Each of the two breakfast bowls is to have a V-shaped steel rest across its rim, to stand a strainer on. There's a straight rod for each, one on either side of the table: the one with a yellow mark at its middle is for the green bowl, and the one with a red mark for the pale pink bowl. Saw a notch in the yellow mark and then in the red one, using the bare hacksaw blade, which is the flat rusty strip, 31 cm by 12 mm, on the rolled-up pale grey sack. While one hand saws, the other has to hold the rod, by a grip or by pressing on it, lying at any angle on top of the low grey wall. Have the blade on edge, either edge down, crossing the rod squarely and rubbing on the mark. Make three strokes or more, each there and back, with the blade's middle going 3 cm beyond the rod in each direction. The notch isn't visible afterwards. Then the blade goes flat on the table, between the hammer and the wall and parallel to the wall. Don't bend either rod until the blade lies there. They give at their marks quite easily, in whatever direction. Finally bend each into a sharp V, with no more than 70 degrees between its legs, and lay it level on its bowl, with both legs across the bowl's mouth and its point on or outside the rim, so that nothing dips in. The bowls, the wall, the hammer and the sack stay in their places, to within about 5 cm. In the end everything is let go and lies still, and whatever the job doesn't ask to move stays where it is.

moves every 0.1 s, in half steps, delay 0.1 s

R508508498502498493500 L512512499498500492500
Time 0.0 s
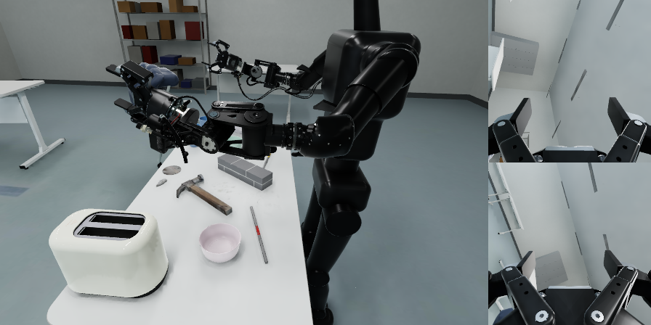C528 R449531585406466496533408523088e569562568 L423529402410469531519409463088e545552376

R515518496505498488500 L524524496498502486500
R536532495512496476494 L551552491497502472493
R549548489517492464494 L573576485496502460493
R561556488522490457490 L591590486493506452489
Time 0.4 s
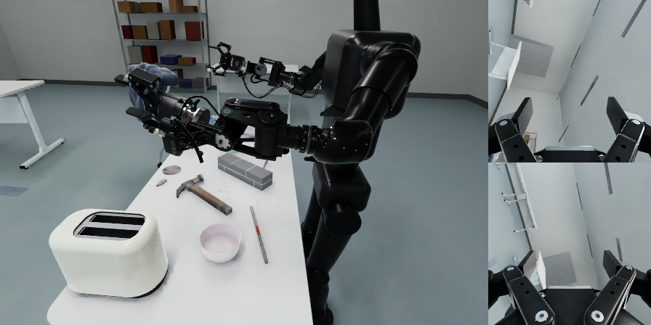C528 R454536583402480492518404519085e575562571 L430537400406484532504407464083e552551369

R565562487525488452493 L597598484490506447493
R569562486526488452490 L599600482489504445490
R569564486525490452494 L599598482490504447493
R567564486525488452491 L601598482490506447490
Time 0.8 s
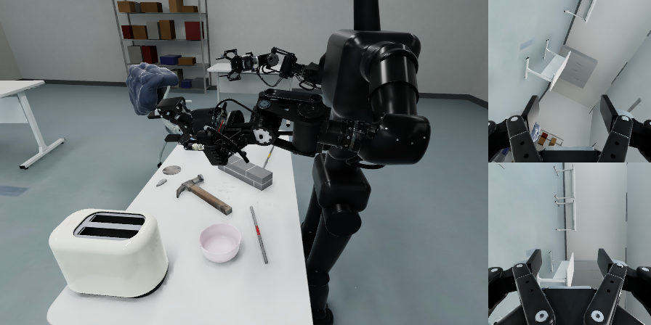C528 R467550579403517483482402503073e588555580 L450557397409522535466411469071e568544356

R567564486525488452494e538414544 L601600482491504444493
R567564486526488452490e530404542 L598598480492504446490
R570570490528488449493 L599596482492506446493
R567562486526488450490 L598598480489504445490
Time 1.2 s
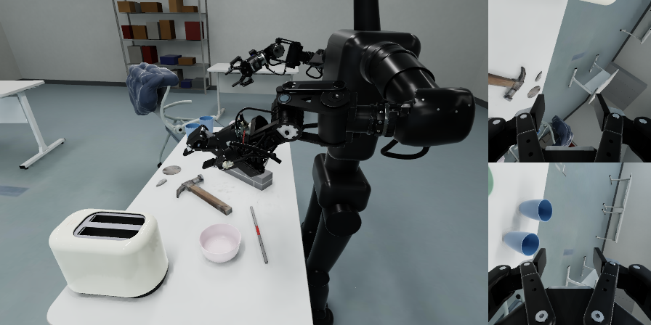C528 R481565576418553480449415484062e595539588 L471578394427558536433431475059e576532351

R570564490526488450494e487362512 L598596480492504446493
R571560496528488451491 L599594482494504446490e489468499
R573562495528488449493e454370481 L596594479492504446493e474462503
R585572494532488440490e433360464 L590586480491504451490
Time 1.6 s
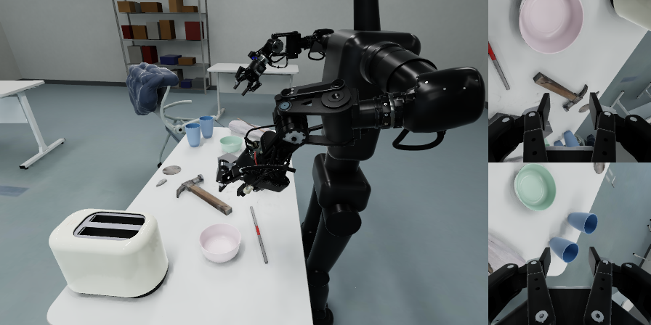C528 R492577571439578483429437468051e592518590 L493599391458584535409463480047e576525351

R606584501537488430493e405342440 L582580482492504453493
R629596509545486420491e385338419 L566582484494504460493
R651602524555486413494e367340397 L560592484494504462500e428494525
R659594545559490420494e379358396 L538590488495504474500e436516523
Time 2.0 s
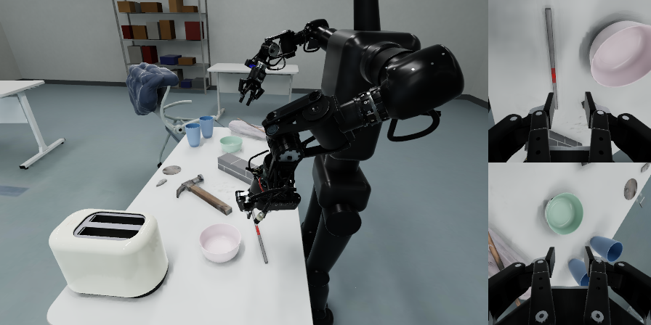C528 R500590560461590481421456458040e581508586 L510617388487594532402492483037e567520353

R658582566560494430500e397380399 L513578494495504489500
R634556574551498451500e428406416 L502554501
R596534559536500472500e457438441 L505536503
R561534519514500492500 L502518499
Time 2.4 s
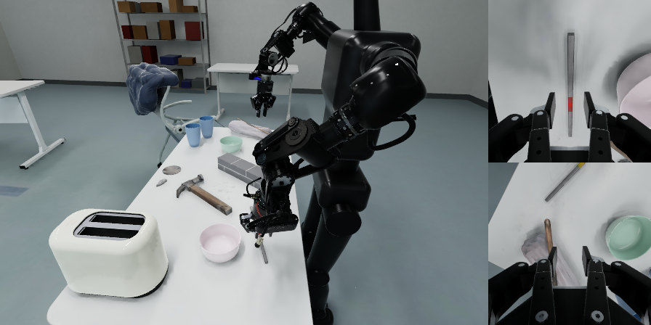C528 R522604564493600503415496448036e567494575 L513631387496595530401500485036e558524356

R549546489 L502506499
R545562490e471520491 Le487488507
R533570493e457530485 Le486486508
R522552498 L494498502
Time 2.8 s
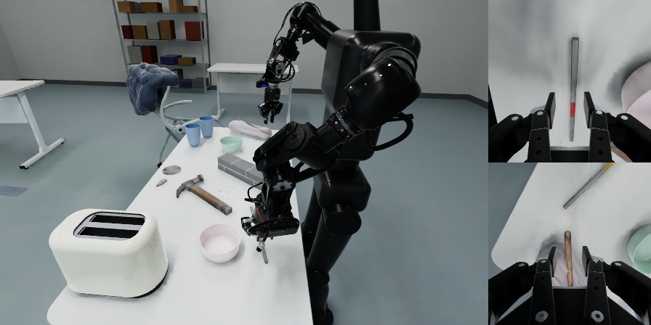C528 R531614564494600506415498448036e563495572 L514633387497595530401501484036e557525357

R512534499 L493498504
R500516500
R500506500
L496498501
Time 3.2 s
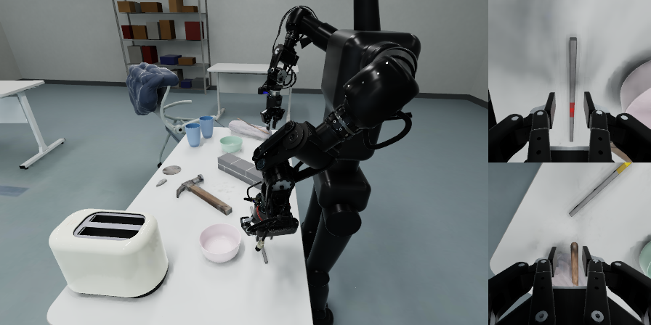C528 R533620564495600506415499448036e558498571 L514633387496595530401501485036e556524357

L496498501
hold
hold
hold
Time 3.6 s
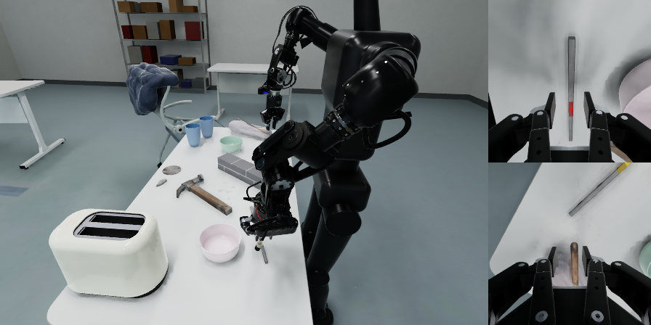C528 R533620564495600506415499448036e558499571 L514632387496595530401501485036e556524358

hold
R490504509500498500500 L498512501
R480510518 L498524501
R475518521500496500492 L502530499
R475524521500496500492 L503532497
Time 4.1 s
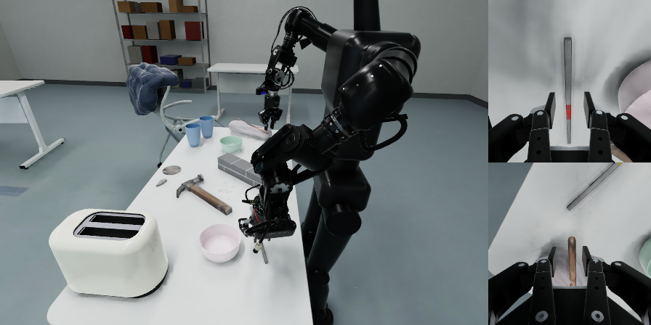C528 R530622566495600506415499447035e557500571 L513635387495595530401500485036e555526358

R487526514499498498495 L503526497
R497524505 L506520498e482504511
R502520499 L504512499e484496510
R502518499
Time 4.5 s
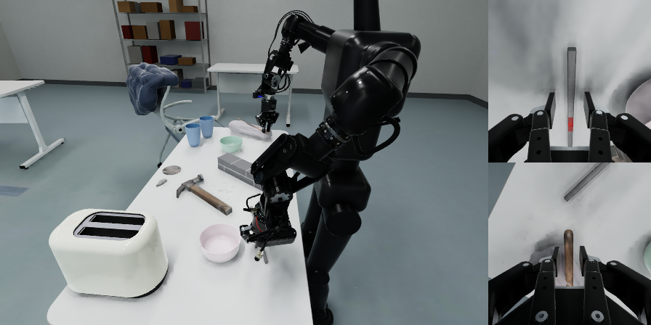C528 R528627569495600506416499445029e554504570 L514640387496595530401501484036e552528360

R500510500500500500472 L496498499500500500464
R500502500500500500472 L500500500500500500464
R500500500500500500485 L500500500500500500478
R500500500500500500489 L500500500500500500493
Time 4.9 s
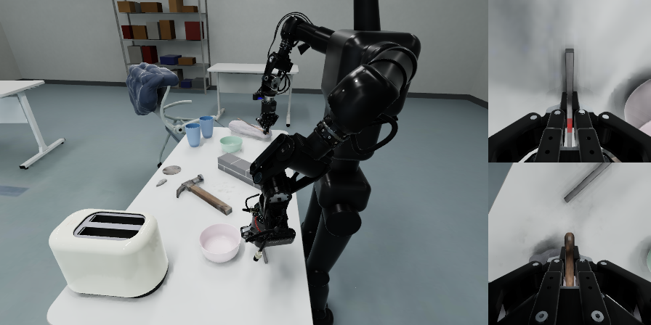C528 R528628569495600506416499445012e553506570 L513640387496595530401501485008e552527361

R500500500500500500489 L502500499500500500493
R500500500500500500489 L502500499500500500493
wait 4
R500490500 L501484504
R500480500 L501470510
R501458498500498500490 L499434527
R501442496501494502490 L499406542500502500493
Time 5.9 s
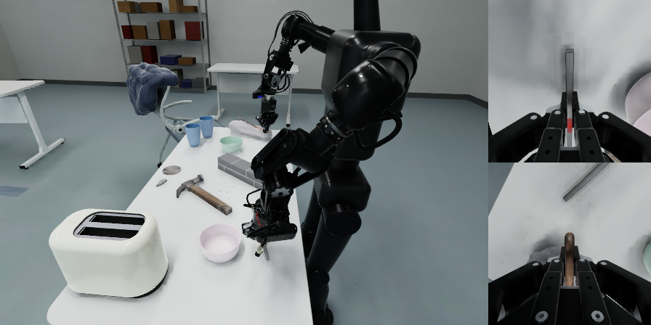C528 R528625569495600506417499445012e555503570 L514636388497596529401501484008e553524360

R494446487499480504490 L493406574503510503493
R492456479500468506490 L491420600503516503493
R493470473500462506490 L496452623502522501493e458482530
R492478469500458506490 L495478636502526501493e434496547
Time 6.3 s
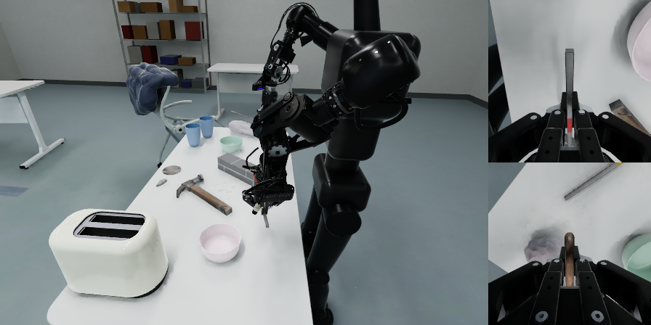C528 R526615566491599505428497431012e559496570 L514620403499596529400502491008e553517360

R492486469500456506490 L500490641501530502493
R492492469500456506490 L498492641501530502493
R494496469500456506490 L502492638502528499493
R496496468500456506490 L498492633502526501493
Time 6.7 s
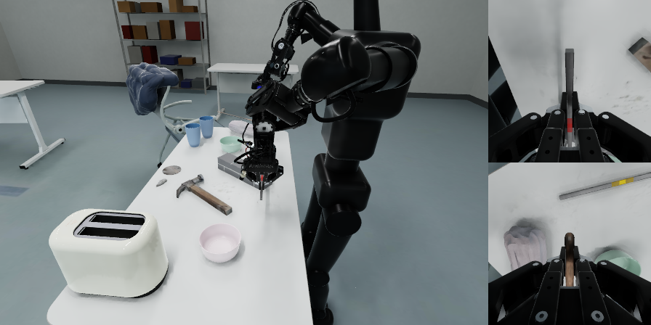C528 R523613559484599501455494411012e560493569 L514618431504596529401501510008e539518372

R496496470500456506490 L498500608501522502493e443496590
R494498470500456506490 L498508587500518500493e454492585
R494498470500456506490 L495526545499510502493
R494498469500456506490e503504505 L497540521
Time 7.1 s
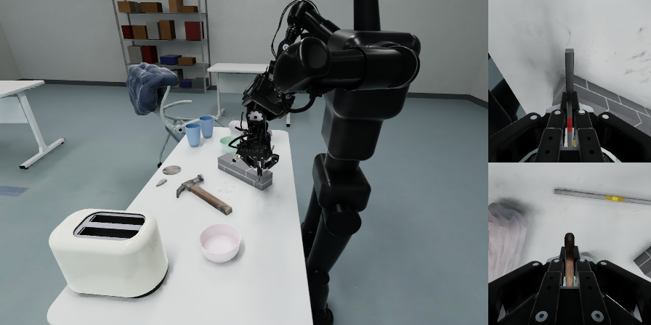C528 R521612553479598495488492401012e559493568 L514619451508595529403501524008e529520387

R494498470500456506490e502504506 L503540503
R494498469498458507490 L502526501e493502520
R494498470500458506490 L501512502500500500519e493488519
R492498471500456506490 L496502501500502500519
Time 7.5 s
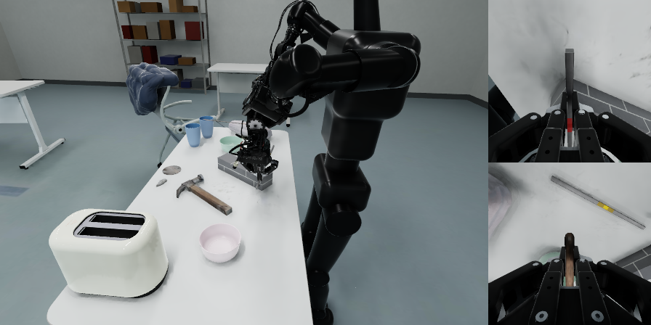C528 R520611546476596487522492403012e559493568 L515626452508595529403501524009e527523391

R490498472500456508490 L497498503500502500514
R491498473500458508490
R493498473500458506490 L498482501
R491498473502456506490 L498466501
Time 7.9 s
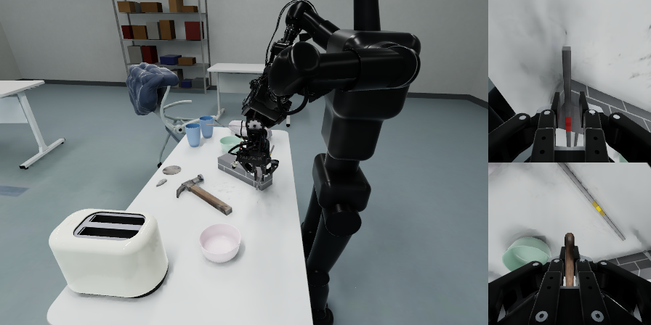C528 R518611539477595479553494416012e557493566 L514625452509595529403501525025e527521392

R491500473502456508490 L498452507509508510500
R490498472500456508490e493508498 L497444511516516521500e516452473
R490498472500458506490e494510500 L499448513520524530500e521458463
R488496472498458509490 L497458513524530537500
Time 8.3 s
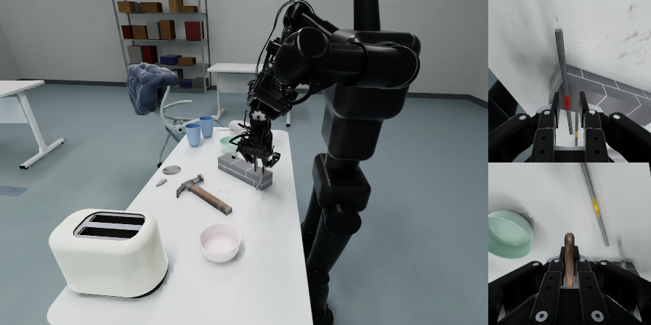C528 R516610534480594472579498438012e554494564 L514616454501593536406489533025e529515388

R489498474500460508490 L504466515528532536500
R492500477502466506490 L506470515528530536500
R493498481499474504490 L507472513526530536505
R494498487499482502490 L507472513526530535505
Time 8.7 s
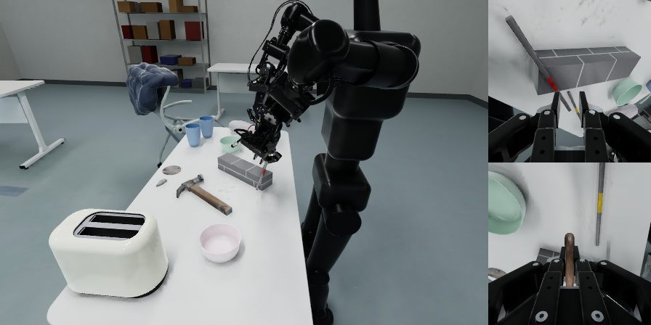C528 R514610528484593467593503462012e552495562 L513608458486582555425454548026e535512379

R495500491501486502490 L506474513528530534500
R497500490501488502490 L503474512528530536500
R498500494501492502490 L505476509526530535500
L500478508526528535500
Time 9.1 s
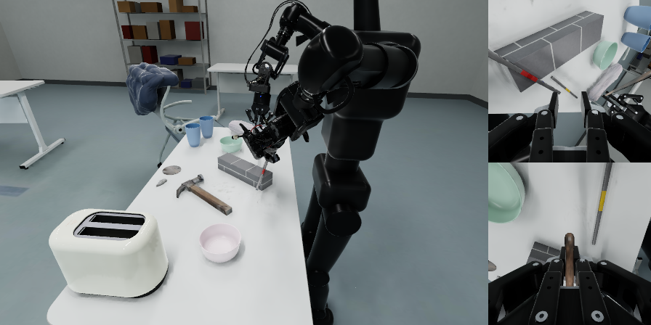C528 R514610526486593465596504472012e551495560 L513601463481563575455426550029e538515373

L498478509526528535500
L498480509524528535500
L495482512523526533500
L491482515522524529500e501544498
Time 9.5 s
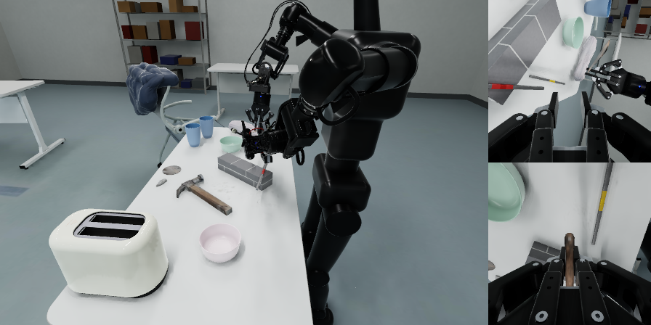C528 R514610526486593465596504473012e550495560 L513595466485542590489409540029e539520371

L479484516517522526505e502546499
L469486515516518523505
L468492513509508512500
L472500510503502503500
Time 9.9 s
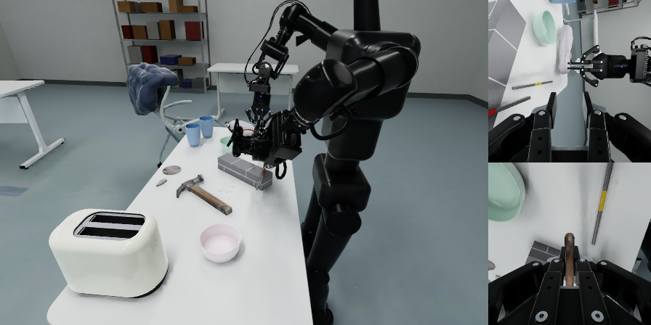C528 R514610526486593465596504473012e550495560 L509590469493528596511405528034e538528372

L485500506e505520497
L494500502e510516491
L497502497
L499504498
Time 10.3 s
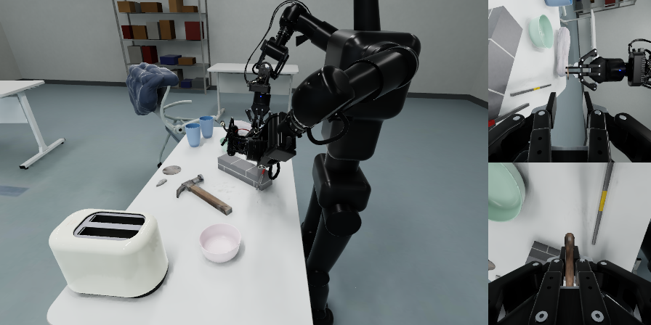C528 R514610526486593465596504473012e550495560 L507590470494526596513405527034e538530373

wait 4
L488500503
L479500506
L470498510502500499494
L464496512502500501494e502530506
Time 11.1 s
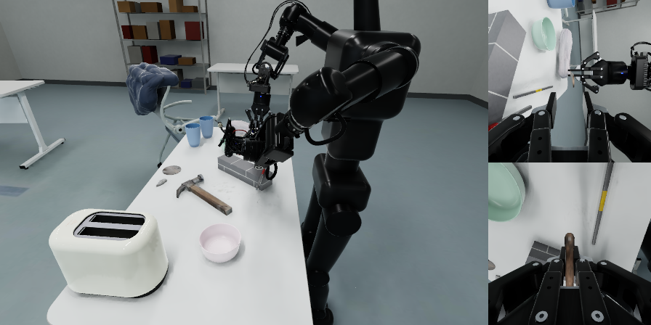C528 R514610526486593465596504473012e550495560 L504591470494527596512405528033e538531374

L470498510501500502494e506534500
L479502506
L493504504501500498472
L499500502502500499473
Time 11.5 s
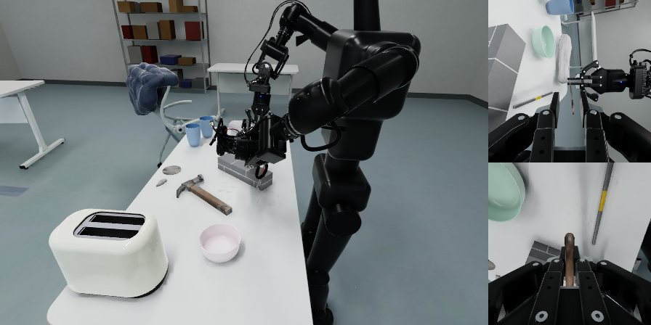C528 R514610526486593465596504473012e550495560 L499591472493526596512405527020e537536375

L501498502500500500486
hold
hold
hold
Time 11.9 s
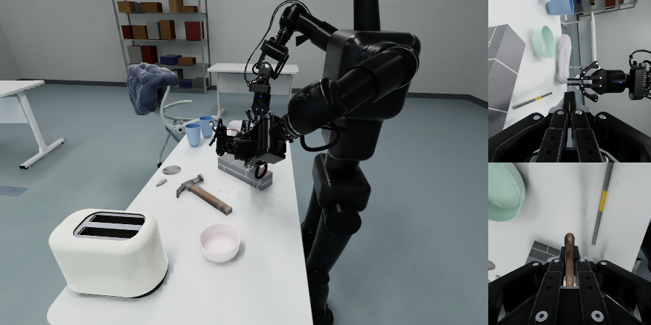C528 R514610526486593465596504473012e550495560 L498591472493526596512404527003e537536376

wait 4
R500500500500502500518
R500500500500502500518
R502500499500500500514
hold
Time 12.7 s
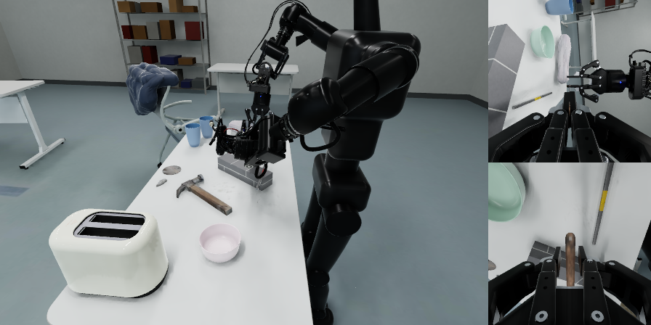C528 R514610526486593465596504472027e550495560 L499590472493526596512404527003e537536376

hold
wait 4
R503504512
R506508523
R516518552 L499502496502496493498
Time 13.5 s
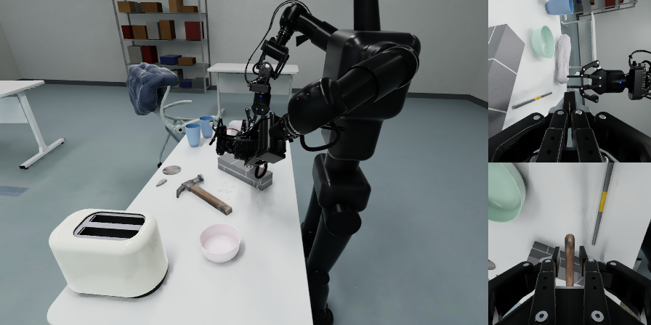C528 R514610527485593465596505473028e551495561 L499590472493526596512404527003e538536375

R525526572 L500506494503494487498e517522487
R552542571501502496500 L501514487502490475498e522528482
R572550560500502492500 L499516482505484464498
R581558547497502490506 L501520479505480455498
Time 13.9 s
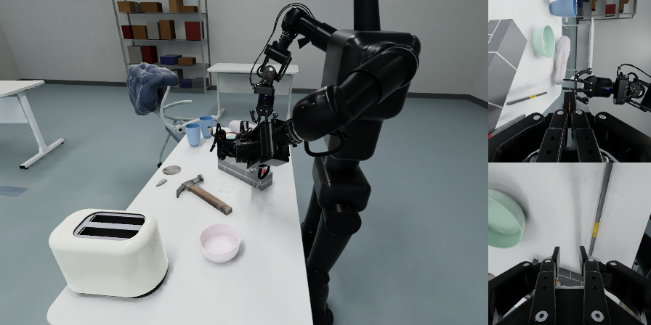C528 R521616540487593465596504473028e554499567 L498591471491525596497403525003e540539374

R579560539498502492506e515542533 L503520479506480451498
R554562525500502494505e504548524 L504522476506482451498
R528560511 L504524476504480451498
R509542504 L504524476504480451498
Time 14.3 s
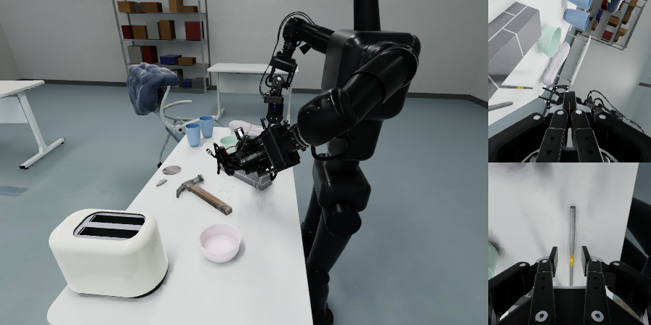C528 R534628547490593465596499472034e555507572 L497595466485524596460410517003e542540371

R506528500 L506522478505480449498
R499514498 L505522478505480449498e511504489
R502504499 L505522480506482451498e511504489
R500500500 L503520479506480451498
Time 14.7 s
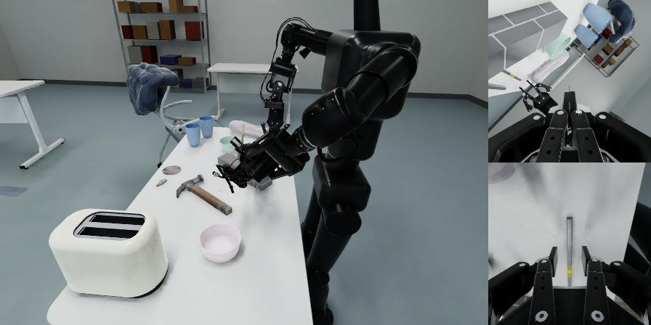C528 R535633547491593465596499472035e554512572 L497599462479527594427431504003e544539369

R498500499 L505522478506480451498
R498500499 L505522478506482451498
R498500501 L503520479506482451498
L503518479505482455498
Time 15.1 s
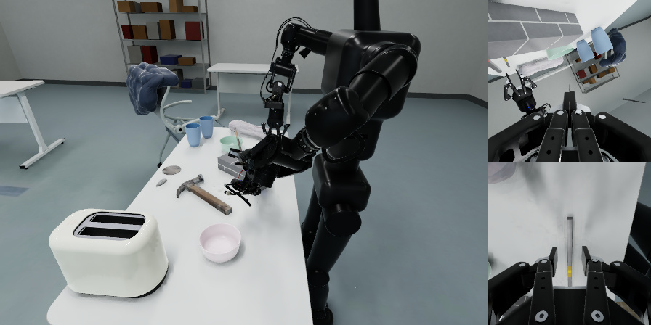C528 R535633547491593465596499472035e554512572 L497603458476530592408464488003e545539368

L503518479505482455498
L504516484503486464498
L505514486501490473498
L504510491503492481498
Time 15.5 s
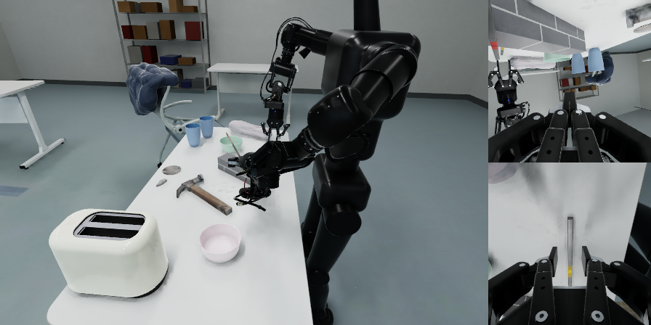C528 R535633547491593465596499472035e554512572 L497606454474535590403492475003e546538367

L504508493502494485498
L503506495500498492498
hold
hold
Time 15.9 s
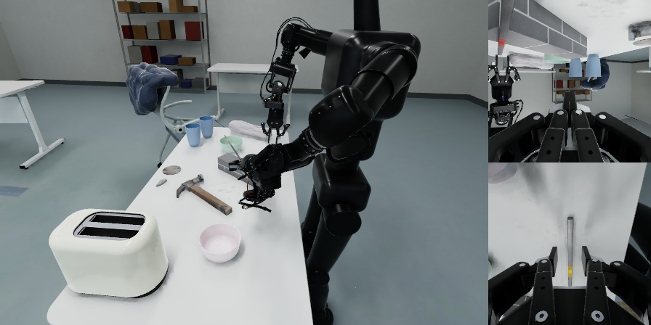C528 R535633547491593465596499472035e553512572 L497607453474536590404501472003e546538367

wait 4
R502510499
R501520498
R502526499
R500526500
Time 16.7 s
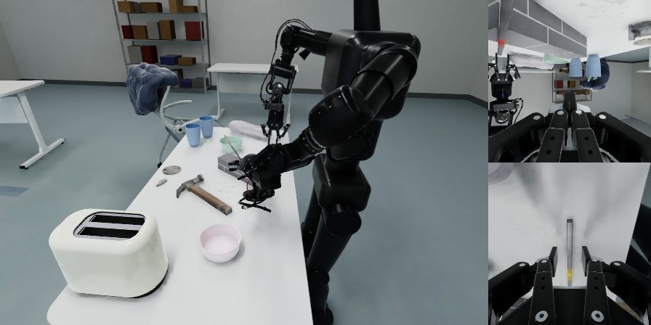C528 R535636547491593465596499472035e553514572 L497607453474536590404501472003e546538367

R500520500
R500514500
R500508500500500500465
R500504500500500500465
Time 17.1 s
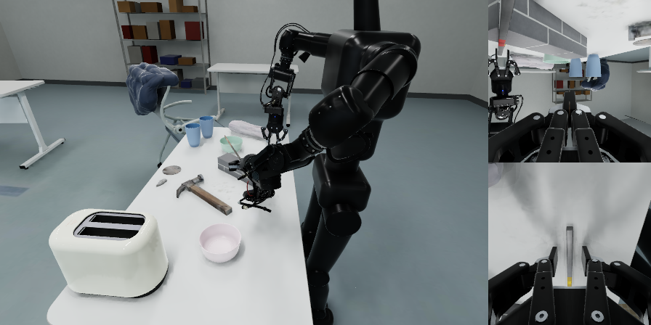C528 R535639547491593465596499472028e552518571 L497607453474536590404501472003e546538367

R500500500500500500479
R501500502500500500493
R501500502501500502493
R500500500501500502493
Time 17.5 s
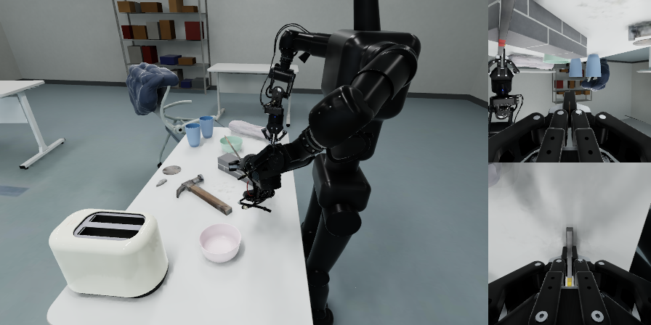C528 R535640547491593465596499472008e552518571 L497607453474536590404501472003e546538367

hold
hold
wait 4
R501486502
R501470502
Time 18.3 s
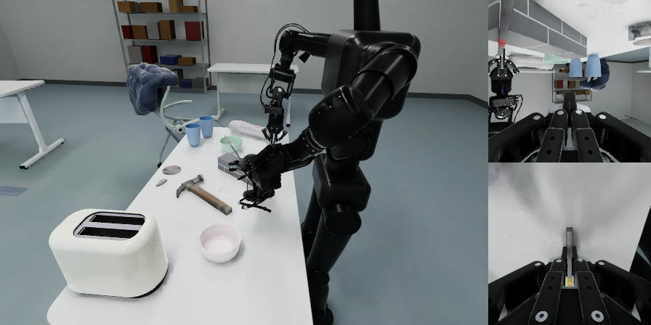C528 R535639547490593465596499472008e552517571 L497607453474536590404501472003e546538367

R496434499
R495406497
R483408484499508502493
R478422471499516502493
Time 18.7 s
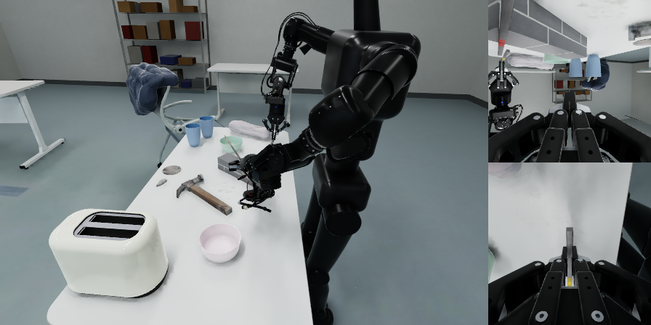C528 R535626547491593465596499471008e556506572 L497607453474536590404501472003e546538367

R461454440500530500493
R449480418500542500493
R446494398500544500493e467516478
R447500394499550498493e457528472
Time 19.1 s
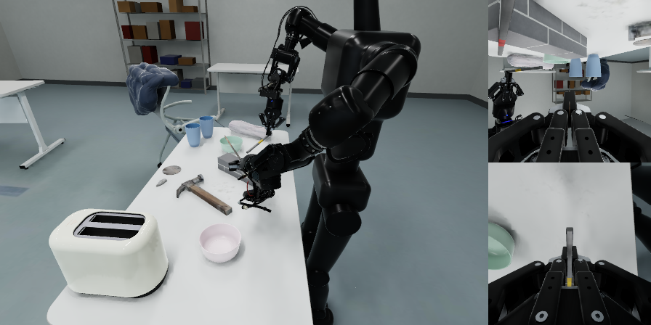C528 R526618535481594470584500446008e556500569 L497607453474536590404501472003e546538367

R447502388498550499493
R448504390499548498493
R449504394499548498493
R446504397500546500493
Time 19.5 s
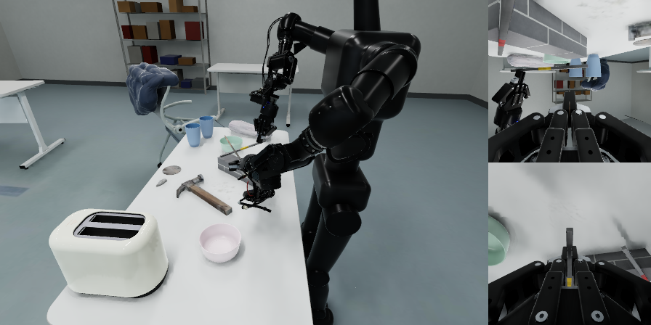C528 R515618514473594481555499417008e546506560 L497607453474536590404501472003e546538367

R454506411500538500493 L500510500
R461508423500530500493 L500522500
R476522455501518502493 L503544503
R488536476499506502493e485516452 L503560503
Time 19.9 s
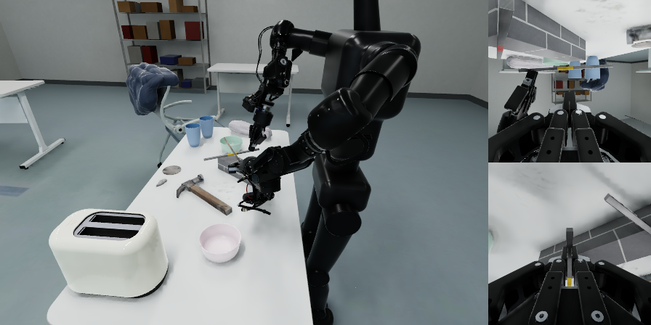C528 R506620499469594490531500405008e537512546 L497610452474536589404500472003e546540368

R498534494e490506461 L505560503
R496520499 L504548501
R495508497 L502532501498500499498
L502522501495500497498
